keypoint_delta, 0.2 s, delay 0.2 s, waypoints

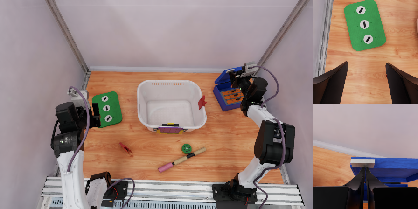R 386 748 630, -27 2 96, 96 -2 27, 0. L -298 707 362, -3 57 82, 100 0 4, 64. Camera 970, -1 86 51, 100 1 0

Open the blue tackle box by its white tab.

R488496536506499502507500501 L502500500502501501493500500
